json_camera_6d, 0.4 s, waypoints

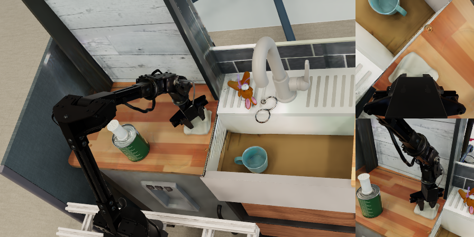R 41 2 1090, 38 52 77, -81 59 0, 25. Camera 875, -38 -51 -77
{"arm": {"position": [0.041, 0.002, 1.090], "rotation": [0.454, 0.619, -0.641, -0.807, 0.591, -0.001], "gripper": 0.025}}

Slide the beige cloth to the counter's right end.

{"arm": {"position": [0.017, -0.008, 1.055], "rotation": [0.455, 0.619, -0.640, -0.811, 0.585, -0.009], "gripper": 0.049}}
